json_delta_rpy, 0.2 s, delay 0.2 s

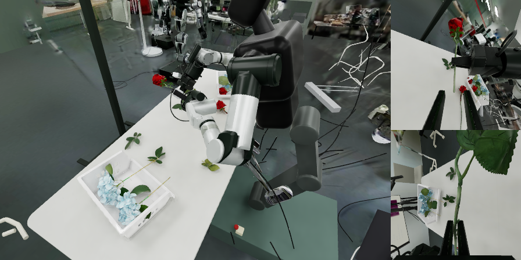R 417 20 281, 28 57 -77, -3 -80 -60, 6. L 327 74 300, 65 -65 -39, -22 -65 73, 31. Camera -157 845 880, 38 -65 -66, -87 -50 -1

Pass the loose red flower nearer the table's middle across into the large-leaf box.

{"right": {"grip": 0.00}, "left": {"position": {"x": 31.1, "y": -28.9, "z": -18.7}, "rotation": {"roll": -0.3, "pitch": -0.2, "yaw": -0.4}, "grip": 0.37}}
